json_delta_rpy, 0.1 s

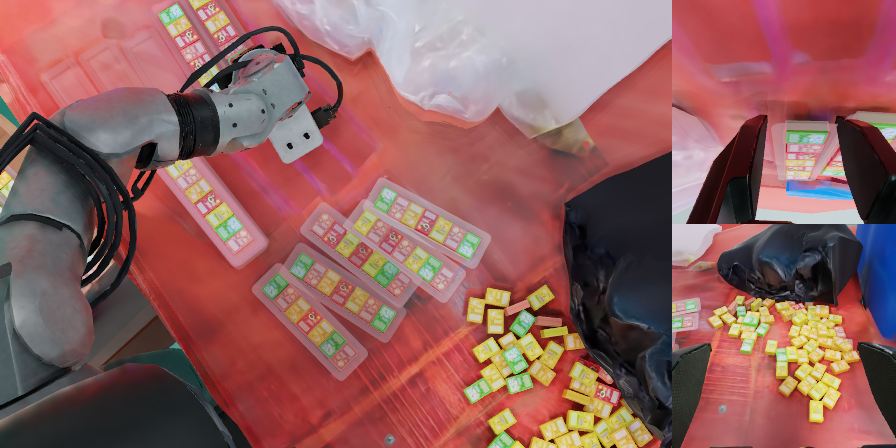R 166 -139 171, 93 18 -32, 19 -98 2, 82. L 258 359 13, 3 48 -88, -100 -3 -5, 39. Camera 165 7 933, 10 17 -98, 87 -50 0

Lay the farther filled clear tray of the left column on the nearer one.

{"left": {"position": {"x": -0.2, "y": -0.5, "z": -0.1}}}
